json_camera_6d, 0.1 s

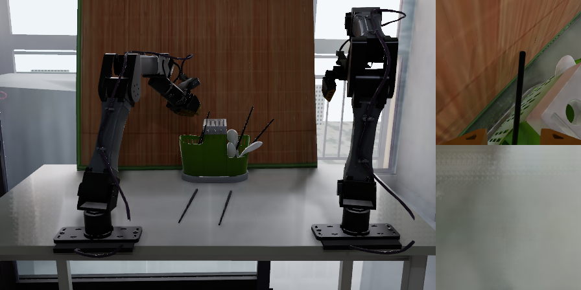R 372 -136 1234, -3 75 66, 100 1 2, 93. L -80 -112 1469, 66 54 51, 66 -10 -75, 27. Camera 483, 0 -97 -26
{"right": {"position": [0.372, -0.136, 1.234], "rotation": [-0.008, -0.659, 0.752, 1.000, 0.014, 0.023], "gripper": 0.093}, "left": {"position": [-0.080, -0.112, 1.469], "rotation": [0.358, -0.833, 0.422, 0.656, -0.098, -0.749], "gripper": 0.027}}

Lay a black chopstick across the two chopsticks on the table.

{"right": {"position": [0.372, -0.136, 1.234], "rotation": [-0.008, -0.659, 0.752, 1.000, 0.014, 0.023], "gripper": 0.093}, "left": {"position": [-0.069, -0.124, 1.474], "rotation": [0.341, -0.868, 0.361, 0.582, -0.107, -0.806], "gripper": 0.028}}
